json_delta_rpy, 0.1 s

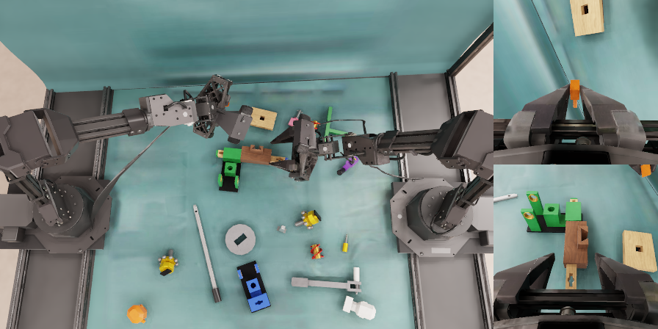R 158 -61 68, 7 85 -52, 100 -10 -1, 54. L 282 71 106, 48 -30 -83, -75 36 -56, 11. Camera -159 -6 1039, 28 2 -96, 1 -100 -1

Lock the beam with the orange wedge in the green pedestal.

{"right": {"grip": 0.78}, "left": {"position": {"x": -3.9, "y": -2.1, "z": 2.9}, "rotation": {"roll": -5.8, "pitch": 1.1, "yaw": 0.0}, "grip": 0.00}}
